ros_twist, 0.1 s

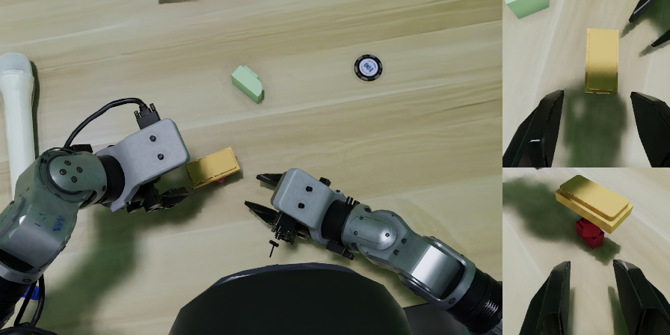R 219 3 48, 46 75 -47, 85 -53 -2, 31. L 248 100 90, 18 -58 -79, -95 -30 0, 51. Camera 112 24 707, 21 -2 -98, -10 -99 0

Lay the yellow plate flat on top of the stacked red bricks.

right_twist: {linear: {x: 0.000, y: 0.000, z: 0.000}, angular: {x: 0.00, y: 0.00, z: 0.00}}
right_gripper: {position: 0.031}
left_twist: {linear: {x: -0.003, y: 0.014, z: 0.012}, angular: {x: 0.00, y: 0.00, z: 0.00}}
left_gripper: {position: 0.052}
